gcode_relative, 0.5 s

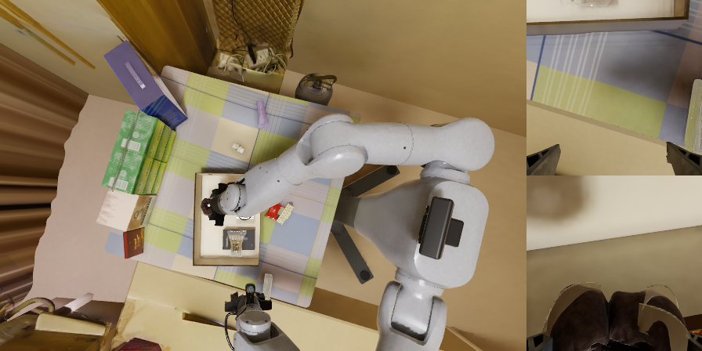R 556 127 148, 49 29 -82, -23 95 20, 50. L 349 369 192, 18 0 -98, -95 -25 -17, 53. Camera 384 30 1134, 2 -6 -100, -96 -28 0

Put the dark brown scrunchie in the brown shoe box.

T1 G91 G1 X-4.4 Y47.1 Z-80.0 A1.1 B-2.4 C3.5 S10.0
T2 G91 G1 X0.0 Y0.0 Z0.0 A0.0 B0.0 C0.0 S53.5
